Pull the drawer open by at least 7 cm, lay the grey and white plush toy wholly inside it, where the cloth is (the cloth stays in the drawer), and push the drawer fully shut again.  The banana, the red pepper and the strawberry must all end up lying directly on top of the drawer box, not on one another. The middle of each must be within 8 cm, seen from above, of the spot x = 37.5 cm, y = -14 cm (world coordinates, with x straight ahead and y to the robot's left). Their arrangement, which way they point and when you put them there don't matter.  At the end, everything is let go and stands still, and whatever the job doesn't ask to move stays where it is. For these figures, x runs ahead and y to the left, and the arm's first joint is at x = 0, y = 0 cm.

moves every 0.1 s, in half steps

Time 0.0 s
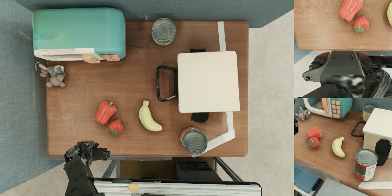C593 R458669209497600492400498502056

R514512513503490499500
R525518530508480502500
R532524535508474502500
R534526536507472499500
R531524533507472499500
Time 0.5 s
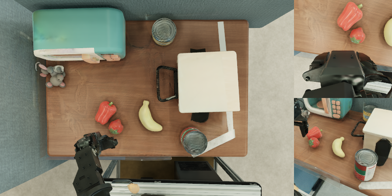C593 R463674215498600495402497481056

R528520529507476499500
R524514525506482501500
R519510520506486501500
R516508517504490500500
R513506515504490500500
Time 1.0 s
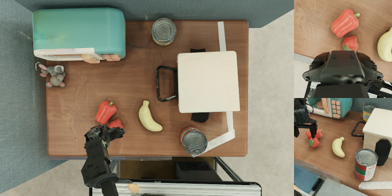C593 R467678219500600496406498467056

R513506515504492500500
R512504517506492501500
R512504517506490501500
R511504514506492501500
R508500511
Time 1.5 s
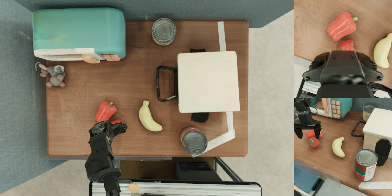C593 R469681221500600498408499461056

R505496507
R504496506
R503494508
R504494506
R504494506
R502496505
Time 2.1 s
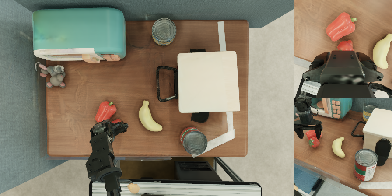C593 R470681221500600498408499460056

R503496504
hold
hold
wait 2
R502522501
R506542501
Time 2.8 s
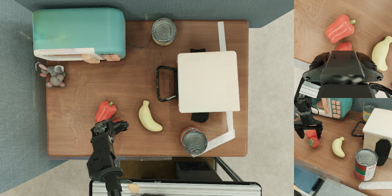C593 R470682222499600501408500460056

R506546496
R504546495
R502534496
R502524496
R500512496496500498473
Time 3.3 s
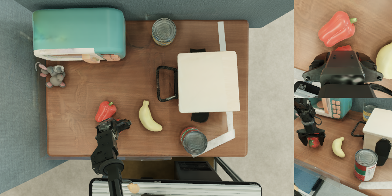C593 R471690222500600500409500459051

R499506497496502498473
R499504497497502501484
R499504497497500501492
R499502497498500499492
R501502498498500499493
R502486496
R503470493
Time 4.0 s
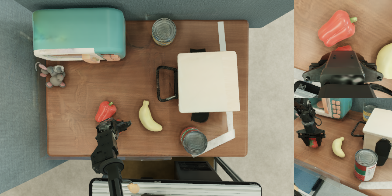C593 R471690221501600498409500459038

R522442500
R540420508
R530440512505504503490
R511474510507504503490
R500492504
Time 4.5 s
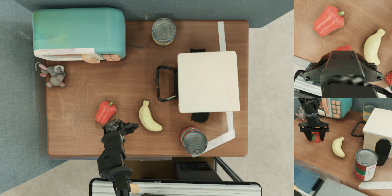C593 R476681221501600496408499460037

R499492502
R501492503
R501492503
R499494502
hold
hold
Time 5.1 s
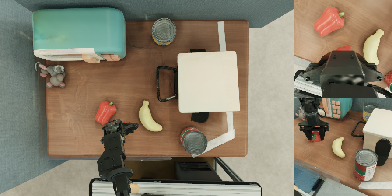C593 R476680221501600497408500460037

hold
R538470514
R573442529
R580442536
R571458532
R565468527
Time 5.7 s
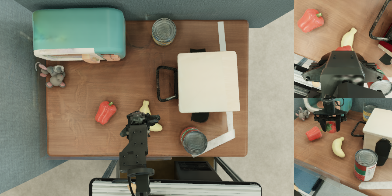C593 R490670227500600497409499459037

R544478519
R546482520
R555478524
R565476531
R548488521
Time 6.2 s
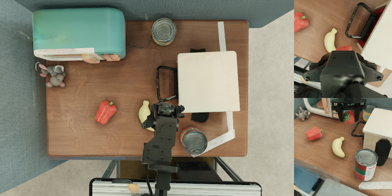C593 R504661234500600501409501459037

R548492521
R557488525
R567486530
R548494521
R547498523
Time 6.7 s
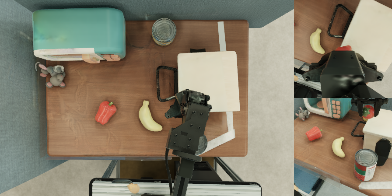C593 R515657239500600501408501460037

R558496528
R569496531
R549502522
R549508522
R558510528
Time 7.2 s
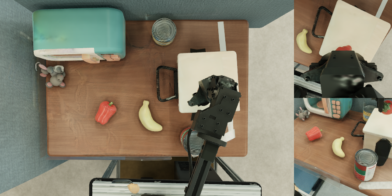C593 R528655246500600501409501459037

R569512531
R550514520
R544530519
R549542524
R539538516
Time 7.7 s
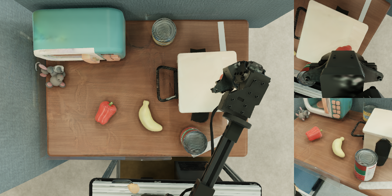C593 R542658253500600501408501460037

R521540508
R509542504
R503536504
R498528499
R501520498497500501520
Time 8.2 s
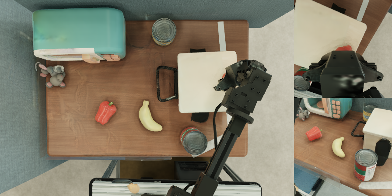C593 R544664253500600500408500460040

R500512500498500499520
R499510502498500499514
R499510502
R498510499
R498510499
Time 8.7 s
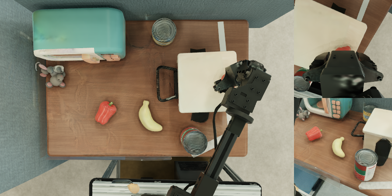C593 R544664253500600500408500460056

R500508500
R499490502
R500472500
R499448502
R499432502
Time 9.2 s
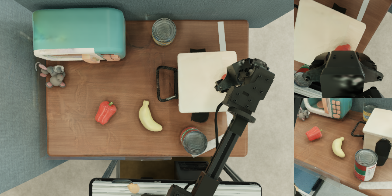C593 R544661253499600499408499460056

R501452503
R500480500
R498494499
R498494499
R498494499
R499494497
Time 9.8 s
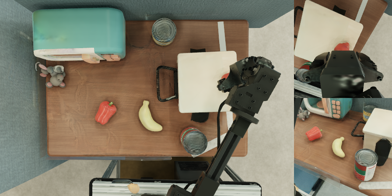C593 R544656254499600499409499459056

R500494500
hold
hold
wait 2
R477488489
R455474478
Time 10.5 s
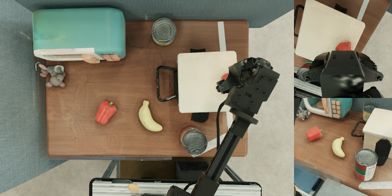C593 R542656252498600497408497460056

R438474472500498500500
R429474472
R433484474
R435494473503496499500
R432502471
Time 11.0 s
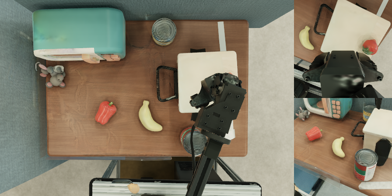C593 R528652245499600496409497458056

R432506471
R433512472
R433520472
R436526471502496501500
R440532473
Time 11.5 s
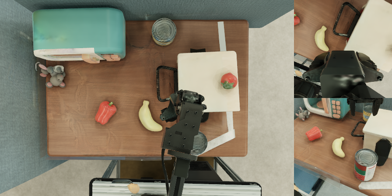C593 R513657238499600496410498457056

R442540474
R443542475
R447546477502496501500
R451552481
R458552482
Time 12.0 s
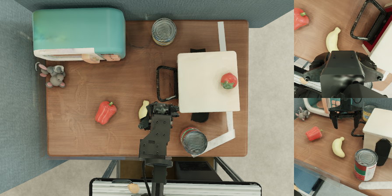C593 R500669232500600497410499456056

R471532486
R479530488
R483534494
R484534492
R486526493499498502500
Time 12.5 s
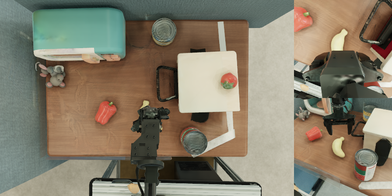C593 R496675230501600500411501455056

R487522494
R491522496
R492522494
R492520494
R492520494
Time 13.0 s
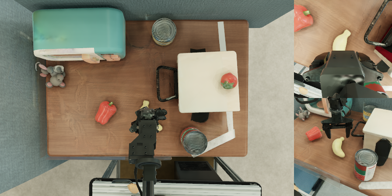C593 R494678229501600500411501454056

R491518496
R491512496
R495508497
R497506496
R497506496
R496506498
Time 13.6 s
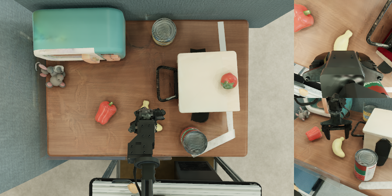C593 R494680229501600500411501454056

R497506496
R496504498
hold
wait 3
R501526498
R500550496
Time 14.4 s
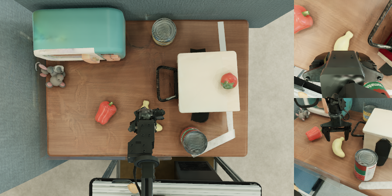C593 R493683229500600501411501455056

R499552493
R498544495
R498528499
R499520497
R500510500500498500473
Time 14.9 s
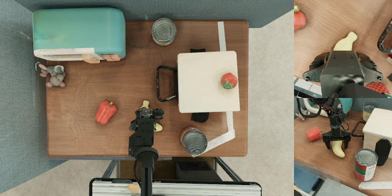C593 R493692228500600499411500455051

R501504498500498500472
R500500500500498500483
R499500502500498500488
R500500500500500500488
R502498501500500500488
R500482500
R502466501
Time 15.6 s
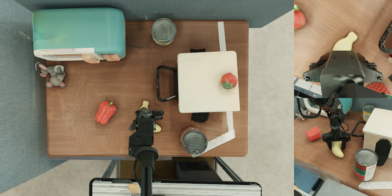C593 R493692227500600497411499455041

R506432505
R512404512
R510428516507500499490
R506470510507502499490
R504492502
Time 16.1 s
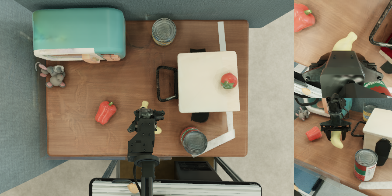C593 R493680228499600497411498455041

R504492502
R504492502
R504492502
R504496502
R504498502
hold
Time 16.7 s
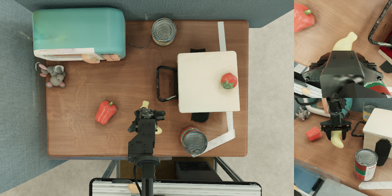C593 R493680228499600497411498455041

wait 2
R517456511
R535412519
R562404537
R579422543
R578458540
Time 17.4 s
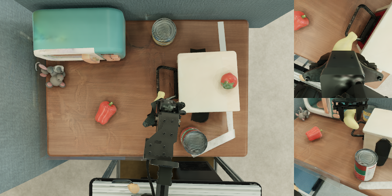C593 R505660236499600500411500455041

R574486536
R569504531
R544506519
R542518518
R552530525
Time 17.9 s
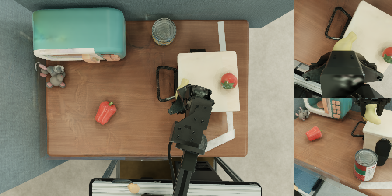C593 R518659243500600501411500455041

R540528519
R521534508
R509536504
R505534503
R500528500
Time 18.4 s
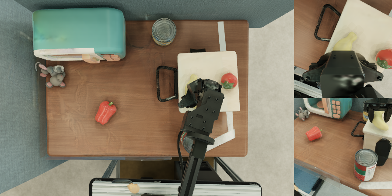C593 R523664245500600500410500456041

R500518500497498501516
R500512500498498499516
R500510500497500501512
R498510499
R498510499
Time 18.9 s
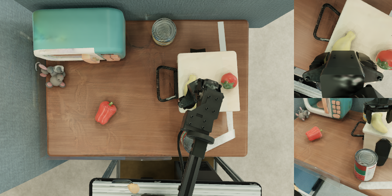C593 R523665245500600500410500456056

R498510499
R498508499
R498488499
R500472500
R497450501
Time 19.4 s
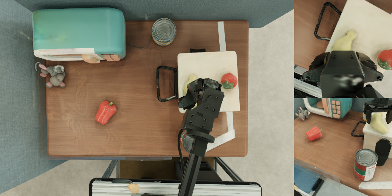C593 R523664244499600497410498456056

R498430504
R500452504
R500478504
R500490500
R500492500
R500492500
R500492500
R500494500
